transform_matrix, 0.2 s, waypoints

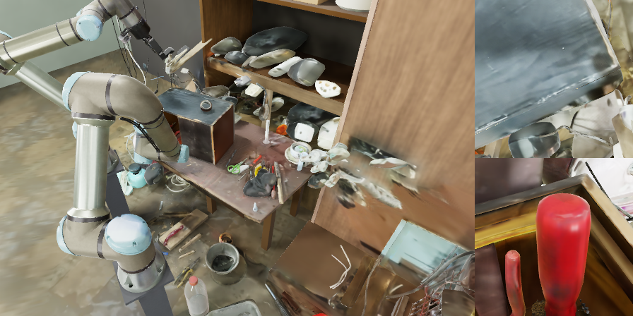R 326 325 78, 44 63 -64, -49 76 42, 18. L 377 370 437, 49 1 -87, -3 100 -1, 88. Camera 3 -892 947, 40 64 -65, 86 -52 1
right matrix: -0.753 -0.494 0.435 0.326 -0.135 0.763 0.632 0.325 -0.644 0.417 -0.641 0.078; gripper: 0.018
left matrix: -0.870 -0.034 0.492 0.377 -0.036 0.999 0.006 0.370 -0.492 -0.013 -0.871 0.437; gripper: 0.088

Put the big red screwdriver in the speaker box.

right matrix: -0.755 -0.493 0.433 0.339 -0.137 0.764 0.631 0.331 -0.642 0.417 -0.644 0.072; gripper: 0.000
